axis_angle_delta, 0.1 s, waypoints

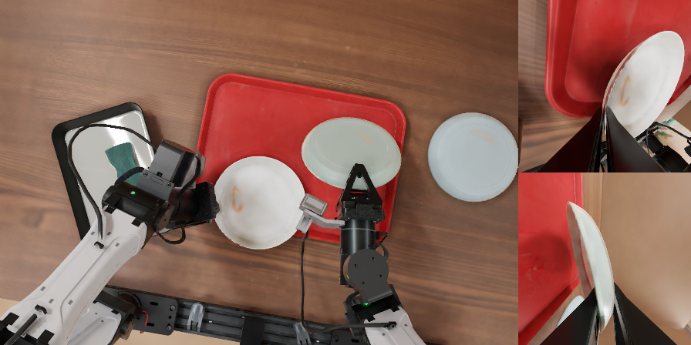R 332 -129 130, 97 11 -20, 20 6 98, 14. L 222 116 41, 0 -46 -89, 37 -83 43, 5. Camera 260 31 842, 6 1 -100, 18 -98 0

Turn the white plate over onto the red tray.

right position: 0.0 0.0 0.0; rotation: -0.46 0.73 -0.50 0.3; gripper: 0.0
left position: 1.8 2.7 2.6; rotation: -0.20 -0.97 -0.14 3.1; gripper: 0.0
